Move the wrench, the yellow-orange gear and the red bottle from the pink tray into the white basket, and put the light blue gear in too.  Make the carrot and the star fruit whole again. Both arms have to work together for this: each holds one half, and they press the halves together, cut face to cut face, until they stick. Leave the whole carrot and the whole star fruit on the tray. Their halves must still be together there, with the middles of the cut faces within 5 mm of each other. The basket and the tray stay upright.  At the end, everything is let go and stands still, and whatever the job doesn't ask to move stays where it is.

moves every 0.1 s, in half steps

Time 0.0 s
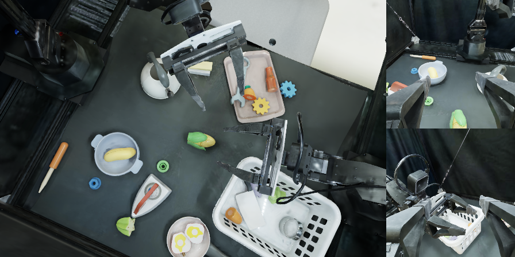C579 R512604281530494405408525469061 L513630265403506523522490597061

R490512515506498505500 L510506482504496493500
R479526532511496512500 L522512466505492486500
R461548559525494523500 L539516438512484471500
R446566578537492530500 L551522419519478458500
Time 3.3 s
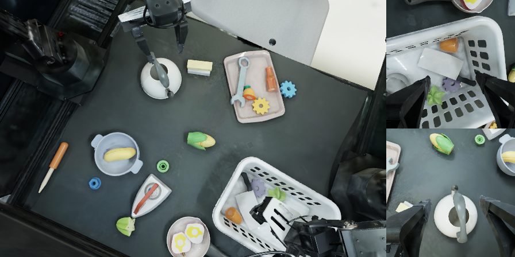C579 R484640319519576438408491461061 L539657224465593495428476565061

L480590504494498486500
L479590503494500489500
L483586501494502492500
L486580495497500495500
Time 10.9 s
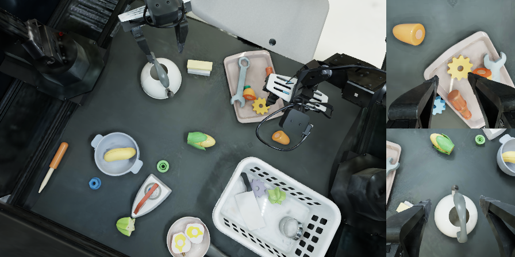C579 R484640319519576438408491461061 L554670299483598488406487532039

L407482629518478476500
L411486624521484479500
L412492617522486482500
L433504587516490488500
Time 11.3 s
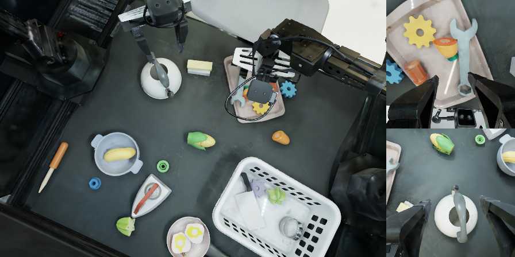C579 R484640319519576438408491461061 L541672319498600496403499522039

L451512561511494494500
L468502533507498498500
L477488517507498501500
L481478510507498504500
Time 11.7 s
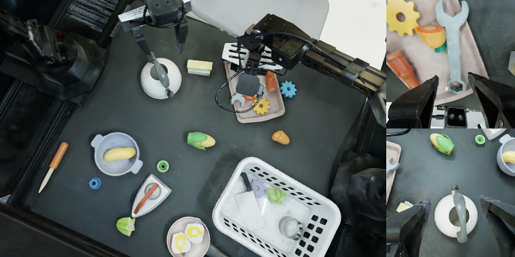C579 R484640319519576438408491461061 L538676324502600497402503521039

L482478505507498504500
L485476505506498505500
L482476505506498505500
L482476505506498505500
L482476505506498505500
L483476504506498505500
L483476504506498505500
L482478505506498505500
L483478504506498505500
L485476505506498505500
L485478505504498504500
L485476505506498505500
L486480504506498505500
L489484503506498505500
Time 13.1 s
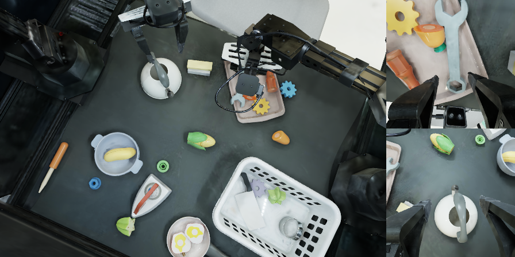C579 R484640319519576438408491461061 L538676325502600497402502521039

L493486502504498504500
L497488500
L494486500504500504500
L493484502504500504500
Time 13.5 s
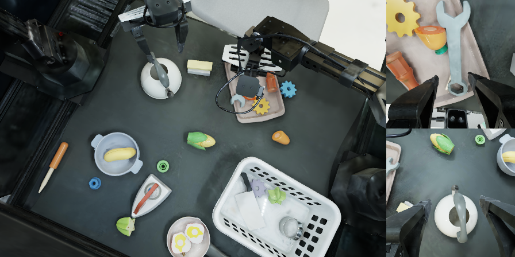C579 R484640319519576438408491461061 L538677324502600497402503521039

L492480503506500505500
L490478505506500505500
L490478505506500505500
L490476505504500504500
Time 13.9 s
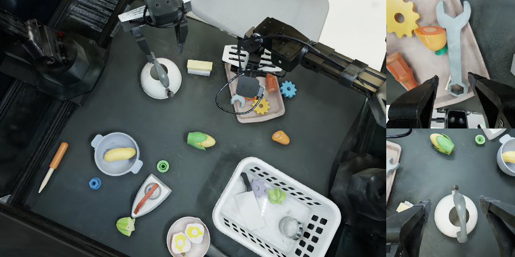C579 R484640319519576438408491461061 L538678324502600497402503521039

L490476505504500504500
L490476505504500504500
L489476506506500505500
L489476506506500505500
L489476506506500505500
L490476505504498504500
L490476505504500504500
L490478505504500504500
L490478505504500504500
L489478506506500505500
L490478505504500504500
L490478505504500504500
L490478505504500504500
L490478505504498504500
L490478505504498504500
L490478505504500504500
L490478505504500504500
L493482505504500504500
L495484503506500505500
L496490502504500504500
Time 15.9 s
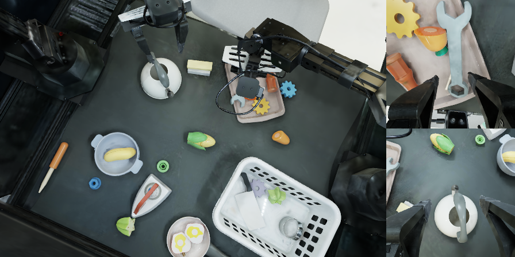C579 R484640319519576438408491461061 L539678324502600497402502521039

L499490501504500504500
L497486503504500504500
L495482503504498504500
L493480505504498504500
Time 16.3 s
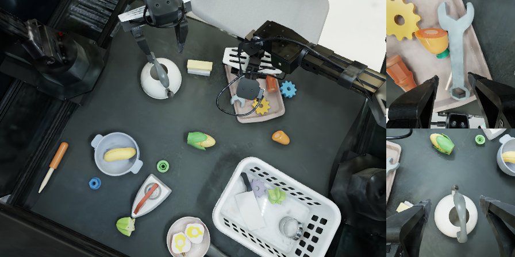C579 R484640319519576438408491461061 L539680324502600498402502521039

L493478505504500504500
L493478505504500504500
L495480503504498504500
L493480505504498504500
L493480505504500504500
L493478505504500504500
L493480505504500504500
L493480505504498504500
L493480505504498504500
L495480503
L495480503
L493478505
L493478505
L493478505
L493478505504500504500
L493478505504500504500
L493480505
L493482505
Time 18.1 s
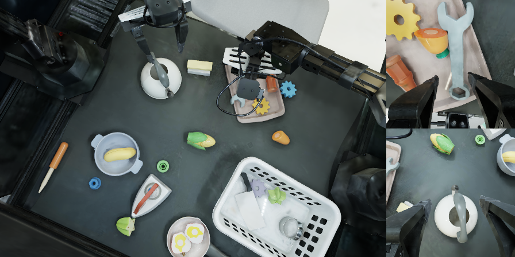C579 R484640319519576438408491461061 L539679324501600498402502521039

L493482505
L496486504
L496486504
L497486503
L497486503
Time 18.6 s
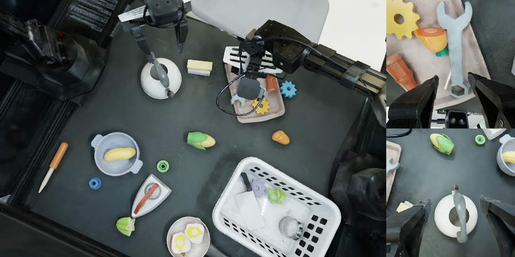C579 R484640319519576438408491461061 L539678324501600499402501521039

L497490503
L497494503
L497494503
L497494503
L497494503
L497494503
L497494503
L497494503
L497494503
L497494503
L497494503
L495506503503498508500
L493520502504496517500
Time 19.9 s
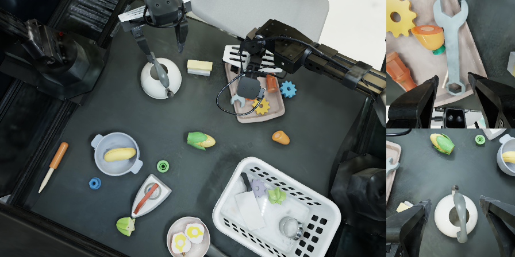C579 R484640319519576438408491461061 L537678325497600501402497520039

L499538501502498515500
L504550504500502508500
L507546501
L507546495
